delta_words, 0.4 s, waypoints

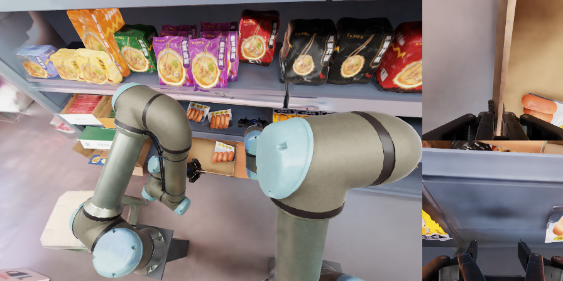R 150 686 538, 13 58 81, -99 0 15, 60. L -126 885 346, 55 81 20, 16 -34 93, 7. Camera 761, -7 85 53, 100 9 0

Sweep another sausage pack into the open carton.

R left 50 down 6 away 77 tipaway 2 close 1 L right 0 tipaway 0 close 7
